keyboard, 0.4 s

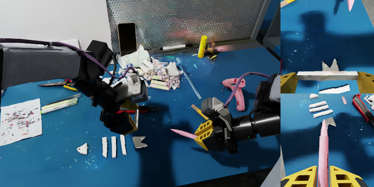R 152 488 349, -82 54 16, 23 6 97, 11. L -19 474 405, 67 74 -4, -2 -3 -100, 69. Camera 579, 0 69 73, 100 0 0

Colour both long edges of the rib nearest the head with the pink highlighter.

R> d1 w1 x11 L> a44 f16 s10 i1 q3 j15 x5
